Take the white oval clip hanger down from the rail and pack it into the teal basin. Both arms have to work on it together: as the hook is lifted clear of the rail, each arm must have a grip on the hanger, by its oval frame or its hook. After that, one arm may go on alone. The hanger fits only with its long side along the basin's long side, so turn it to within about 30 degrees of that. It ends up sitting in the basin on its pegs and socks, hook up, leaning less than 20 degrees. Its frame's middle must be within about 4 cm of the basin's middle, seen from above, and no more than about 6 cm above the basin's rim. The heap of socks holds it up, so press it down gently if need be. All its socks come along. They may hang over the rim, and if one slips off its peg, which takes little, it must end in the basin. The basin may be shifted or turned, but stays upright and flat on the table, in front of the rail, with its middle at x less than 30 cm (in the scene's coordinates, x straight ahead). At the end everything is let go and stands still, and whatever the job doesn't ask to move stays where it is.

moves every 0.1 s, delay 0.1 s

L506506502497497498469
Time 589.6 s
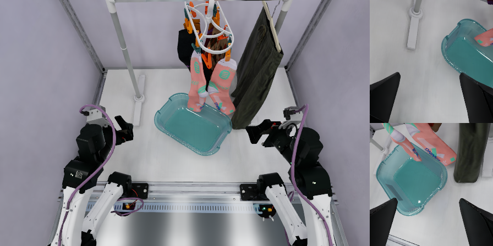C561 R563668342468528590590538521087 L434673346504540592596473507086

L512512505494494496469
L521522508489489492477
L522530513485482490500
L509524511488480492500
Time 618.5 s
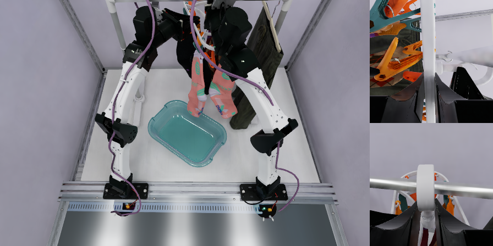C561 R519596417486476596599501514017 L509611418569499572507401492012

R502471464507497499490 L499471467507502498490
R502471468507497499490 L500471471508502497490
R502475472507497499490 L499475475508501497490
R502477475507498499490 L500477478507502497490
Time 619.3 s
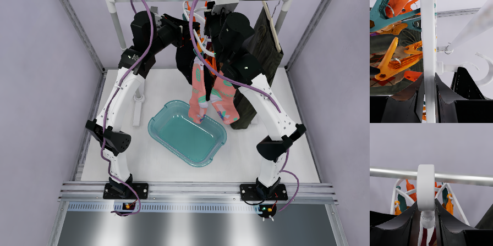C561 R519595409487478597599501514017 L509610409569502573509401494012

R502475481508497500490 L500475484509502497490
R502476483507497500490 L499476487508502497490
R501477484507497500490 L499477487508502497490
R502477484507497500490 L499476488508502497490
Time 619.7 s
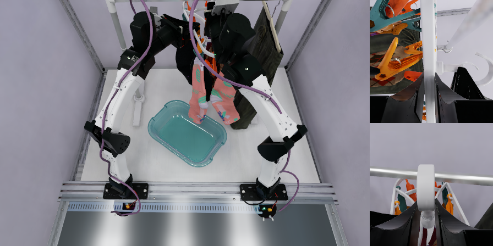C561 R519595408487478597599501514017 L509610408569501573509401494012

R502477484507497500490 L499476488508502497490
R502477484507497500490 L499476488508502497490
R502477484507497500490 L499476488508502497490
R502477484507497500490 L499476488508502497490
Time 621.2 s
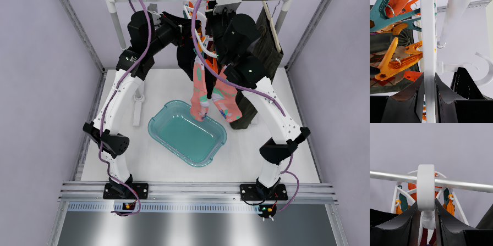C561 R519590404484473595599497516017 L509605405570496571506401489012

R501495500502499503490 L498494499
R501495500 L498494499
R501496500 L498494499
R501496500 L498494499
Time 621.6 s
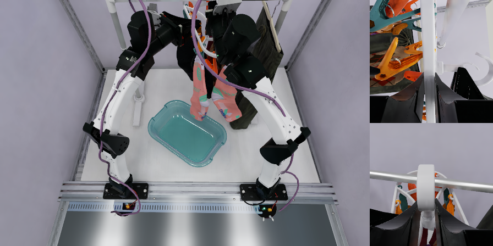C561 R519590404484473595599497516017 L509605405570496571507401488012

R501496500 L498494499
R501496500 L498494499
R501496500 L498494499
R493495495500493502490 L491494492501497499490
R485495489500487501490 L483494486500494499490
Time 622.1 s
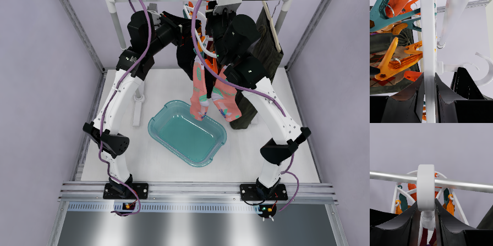C561 R519590404484473595599498516017 L509605405570496572507401488012

R475495482499479501490 L472494476499490500490
R469494475498475502490 L466492468499488500490
R475495478498480502490 L474493472499491500490
R475496478497481502490 L474494472498490500490
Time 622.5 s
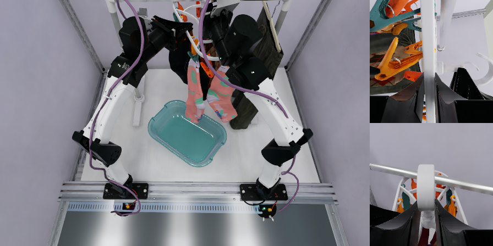C561 R511589399466472590594497535017 L501604400562497578509401489012

R475498480496481501490 L474496472497489500490
R479498483497484501490 L479496477498491499490
R474499482496481502490 L473496473497489500490
R470499482496480502490 L470496473498487501490
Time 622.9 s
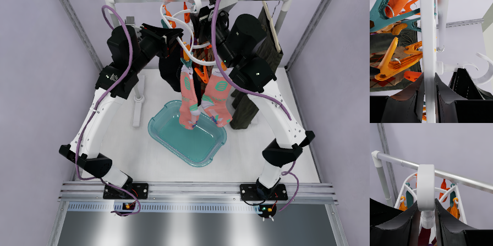C561 R504588392449474582585498552017 L494603392554499584510401492012

R476499486497484502490 L476497478498489500490
R471500485497482502490 L471497476498488501490
R468501484496481502490 L469498475498487501490
R474502490496485501490 L476499482498489501490
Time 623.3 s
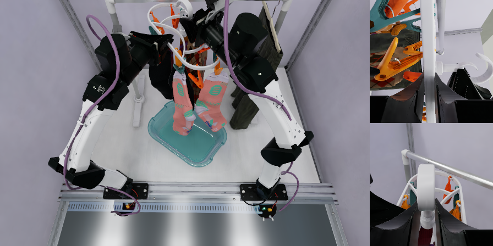C561 R496587385434474570573499569017 L486601383545501589511401495012

R470508490494484501490 L473506480496487501490
R468516491493482500490 L472513480494486502490
R474519497492487499490 L479516488493488502490
R476528497492486498490 L481526487493488501490
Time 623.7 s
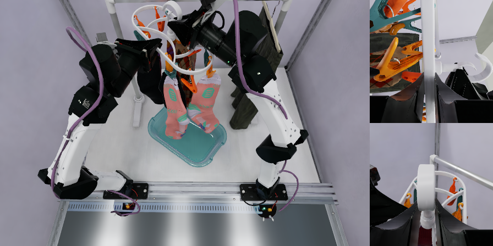C561 R488584377421473554557499582017 L478599375536499593512401495012

R478536498493487497490 L484534487493488500490
R484549498493487496490 L492547490494490499490
R494550498495488496490 L501548492496494498490
R504547500498490497490 L511546496498497497490
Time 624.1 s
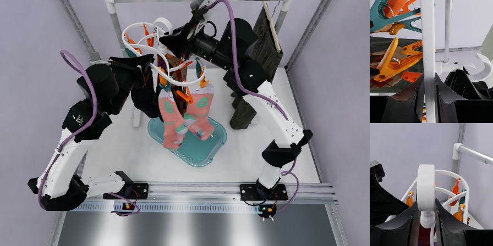C561 R482594372411478541541502591017 L472608368526504596512401501012

R510543502499491498490 L517543499499498496490
R515540501499492499490 L521540498499498496490
R517538498500492499490 L523537496500498495490
R519535495500492499490 L525535493500498495490
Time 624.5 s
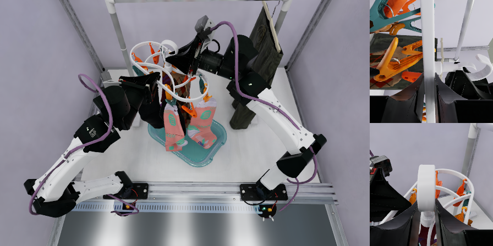C561 R485608369406481529529502596017 L476622364526505597511401502012

R519535494499492499490 L525535492500498495490
R518537495499491499490 L523537493499498495490
R516540497498491499490 L522540494499497495490
R511543500497492500490 L517544498499497496490
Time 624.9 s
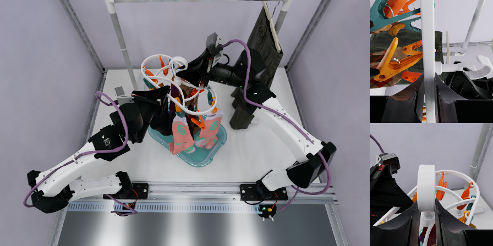C561 R492619364403483518518500598017 L483633360527504596509400501012

R507545502497493500490 L513546500499497496490
R503532505497497500490 L508533502499497496490
R500535507496499499490 L505536503498498497490
R499538507495501499490 L504539504498498497490
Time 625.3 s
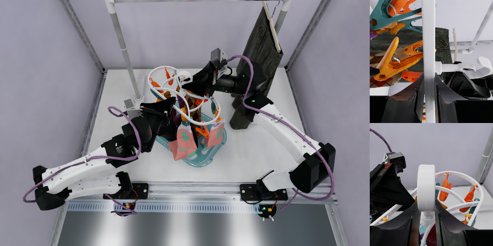C561 R495630362402483509510498599017 L486645358526503596508400501012

R499535508495502499490 L504536504498498497490
R499540509494503499490 L504541504498498498490
R499540509495503499490 L504542504498498498490
R500534509495503499490 L504535504498498498490
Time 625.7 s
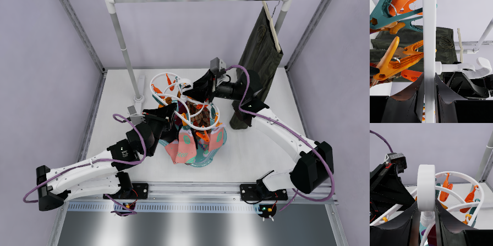C561 R495640362402483509509498600017 L487654358526503596506400501012

R499537509495503499490 L503539504498498498490
R499540510495503499490 L502542504498498498490
R498536510495503499490 L502537504498498498490
R498541510495503498490 L501542505498498499490
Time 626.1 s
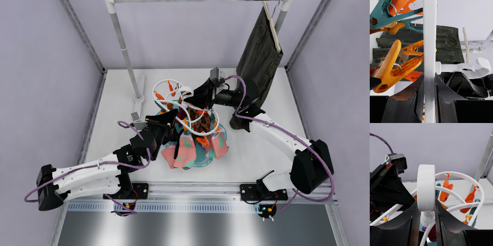C561 R496650362402483509509498600017 L487664357527502596505400501012

R497540511495503498490 L501542506498497499490
R497538511495503498490 L501539506498498499490
R497537512495503498490 L500538505497497499490
R497533511495503499490 L499532505497497499490
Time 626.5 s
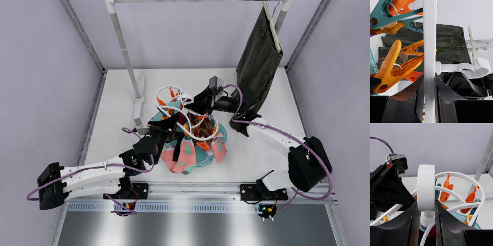C561 R496659362402484509509497600017 L487673357527501596503400500012

R497533510495503499490 L500535504497498500490
R497531510495503499490 L499533504497498500490
R497528509495502498490 L499529504497498500490
R497525509494502498490 L499526504497498500490
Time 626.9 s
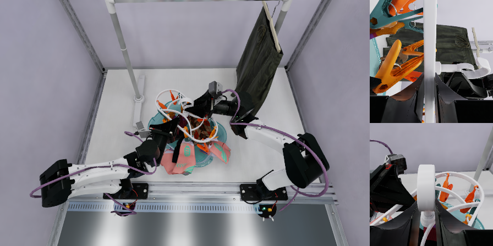C561 R496665362402484509510497599017 L488679358527501596503400500012

R497523509494502498490 L499525504497498500490
R497523509494503498490 L499525503497498500490
R497524509494503498490 L499525503497499501490
R498524509494503498490 L499525503496499501490
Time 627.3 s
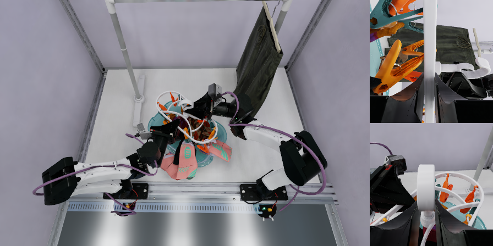C561 R496668362402484509510497600017 L488682358526500597502400499012

R497521509494503498490 L498522503496498501490
R497518509494503498490 L499520503496499501490
R497517509494503498490 L499518503496499501490
R497516508494503498490 L498517503496498501490
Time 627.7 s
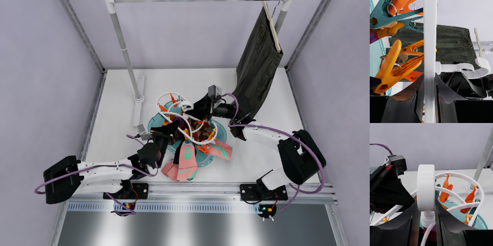C561 R496670362402484509510497600017 L488684358526500596501400499012

R497516508494503498490 L499517502496499501490
R497516508494503498490 L499517503496499501490
R497516508494503498490 L498517504496498501490
R497516509494503498490 L499517503496498501490
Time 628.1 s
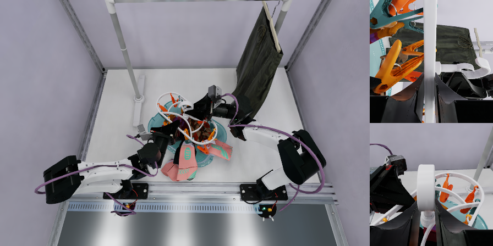C561 R496670362402484509510497600017 L488684358526500596502400499012

R498515508494503498490 L499516503496499501490
R498514507494502498490 L499515502496499501490
R499512507495502498490 L499514502497499501490
R499512507495503498490 L500514502497500501490
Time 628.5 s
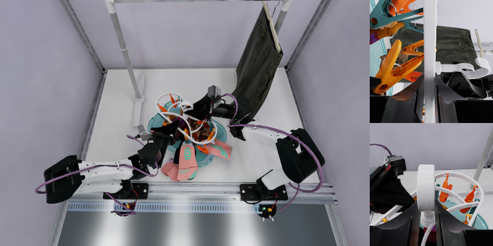C561 R496670362402483509509498600017 L487685358525500597502400500012

R499512507495503498490 L500514502497499501490
R499512507495503497490 L500514503497499501490
R499512506495503497490 L500514502497500501490
R499512506495503497490 L499513503497499501490
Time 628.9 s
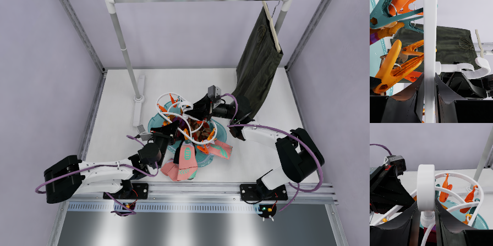C561 R496671362402483509509498600017 L487685358525500597502400500012

R499511506495502498490 L500513502497500501490
R499512506495502498490 L500513501497500501490
R499511506495502498490 L500513502497500501490
R499511506495503497490 L500513502497500501490
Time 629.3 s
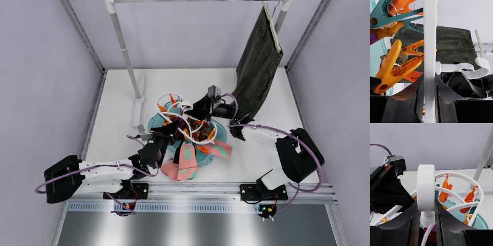C561 R496671363402483509509498600017 L487685358525500597502400500012

R499511506495503497490 L500513502497500501490
R499511506495503497490 L501513501497500501490
R499511506495502497490 L501513501497500501490
R499511506495503497490 L501513501497500501490
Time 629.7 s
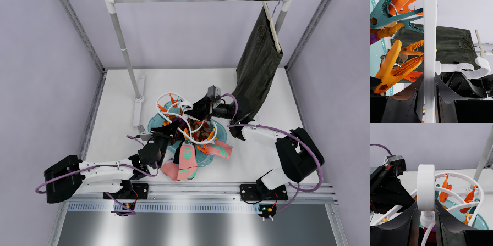C561 R496671363402483509509498600017 L487685358525500597502400500012

R499511506495503498490 L500512502497500501490
R499511506495503498490 L500512502497500501490
R499510506495502498490 L500511501497500501490
R499509506495502498490 L500510501
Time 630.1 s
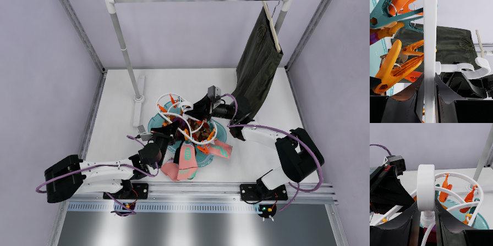C561 R496671363402484509510498599017 L487686358525501597502400500012

R499509506495502498490 L500510501
R499509506495502498490 L500510501
R499509506495502498490 L500510501
R499509506495502498490 L500510501
R499509506495502498490 L500510501
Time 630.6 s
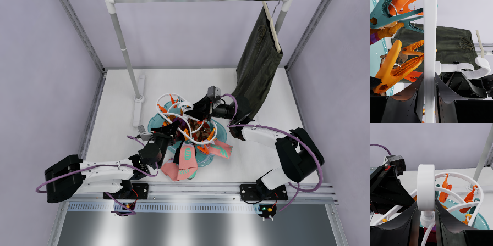C561 R496671363402484510510498599017 L487686358525501597502400500012

R499508505496502498490 L500509501
R499506505496502498490 L500507501
R500504504497502499490 L500505500
R500503504497502499490 L500504500
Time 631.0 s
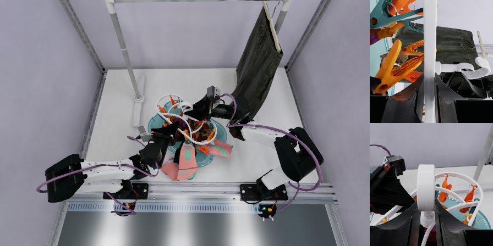C561 R496673363402485510510500599017 L487687358525502597501400502012

R500503504498502499490 L500504500
R500503504498502499490 L500504500
R500503504498502499490 L500504500
R500503504498502499490 L500504500499500502526
R500503504498502499490 L500504500499500502526
R500502504 L500504500500500503523
R500502502 L500504501500500503500
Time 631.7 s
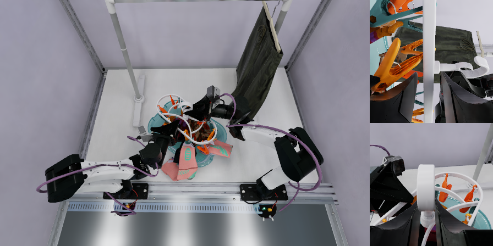C561 R496673364402485511511501599017 L488687358525502597499400503036

L499504501500500504500
L499504501500500504500
L498503501500499503500
L490502493500499503500
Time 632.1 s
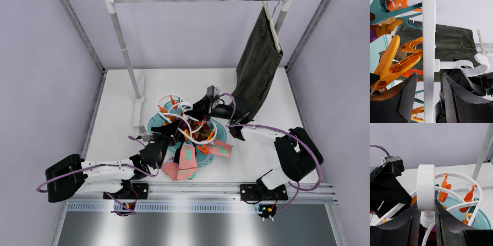C561 R496673364402485512512501599017 L488687358527503596499400503037

L483501485500498504500
L473496477500500506500
L467493474499501510500
R500498500 L468497480499500512500
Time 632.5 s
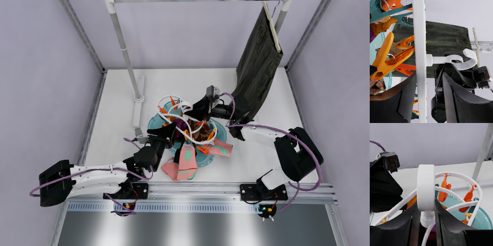C561 R495674364402486512512503599017 L484685353529501596498400502037

R501504501 L466489488499502516500
R501510501501500499490 L467491494499505523500
R502512501 L473495496498507528500
R503519500 L472490496498510529500
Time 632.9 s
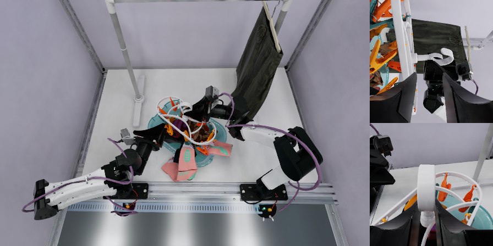C561 R495676364402487512511504599017 L473676349531499595499400499037

R503523498502500499490 L476494492496514532500
R503522498 L481497491496515530500
R503524498502499499490 L481492487496518528500
R503525498502499499490 L484490483496522528500
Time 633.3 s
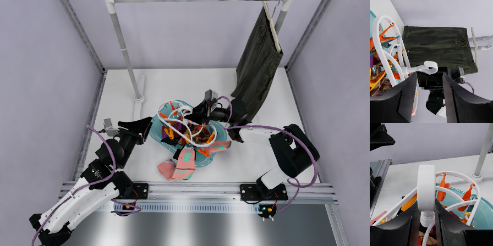C561 R495682364401489512512506599017 L461668351532506594519402500037

R503524497 L487490483496521525500
R504530496502499497490 L495488481496523521500
R504535496501499497490 L506492478496527518500
R504541496500499496490 L510496480497523513500
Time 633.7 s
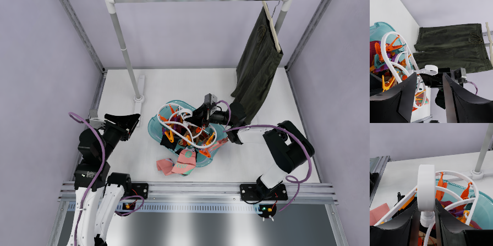C561 R495688364401490512512505599017 L451663351535517592537407502037

R505545496500499495490 L510497483500518509500
R505549495499499494490 L515499484501515506500
R506555494497498492490 L511497488502510505500
R505555493495498491490 L506495492503506504500
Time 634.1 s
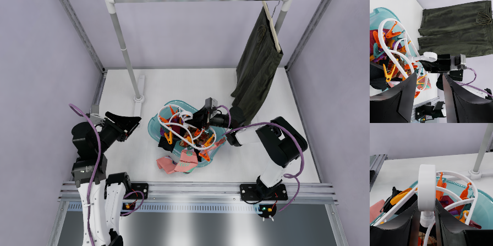C561 R495692364402487513513501599017 L453663348547522586543410500037

R506555492494498490490 L503494495503504504500
R506548490494497491490 L501494496503502504500
R506551490493497490490 L501494497503502504500
R506553491491497489490 L500494497503501504500
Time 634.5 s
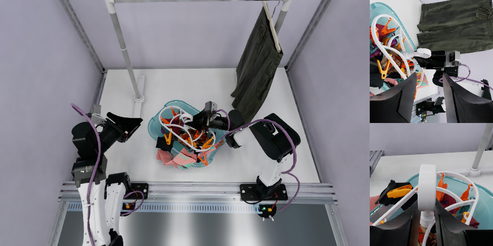C561 R496697364402486513513498599017 L454664347549522584543410499037

R506555491490498488490 L500494497503501504500
R506556491489498488490 L500494498503501504500
R507559490489498487490 L500494498503501504500
R507562490488498486490 L500494498503501504500
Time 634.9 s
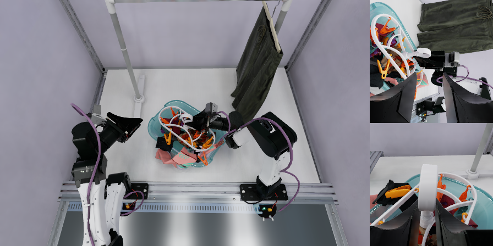C561 R495697364402484512513495599017 L454664347549522584543410499037

R507564489487497485490 L500494498503501504500
R507564489486497485490 L500494498503501504500
R507563489485497485490 L500494498502501503500
R507562489485497485490 L499497499
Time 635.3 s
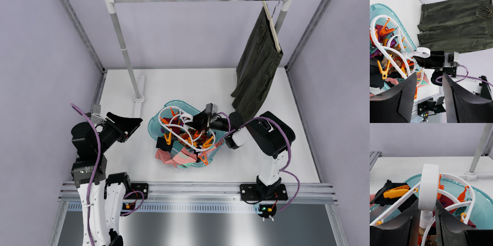C561 R496697365402483513514494599017 L454663347549522584545411497037

R507561489486497485490
R507562488485497485490
R507562488485497485490
R507562488485497485490
